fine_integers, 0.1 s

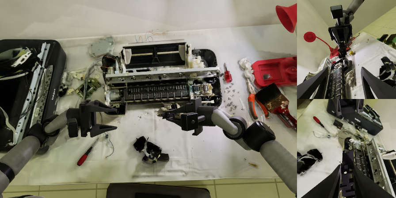R 379 -32 168, 8 92 -38, 89 10 44, 20. L 354 138 181, 2 -100 1, -82 -2 -57, 53. Camera 153 -30 888, 36 9 -93, 8 -99 -6
37927,-3207,16847,-12354,-18779,-13284,1984,35376,13828,18128,8668,-16294,16591,5308

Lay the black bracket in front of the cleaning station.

40082,-5717,15026,-14573,-20394,-10773,740,34870,15323,18556,8728,-16354,16509,5410
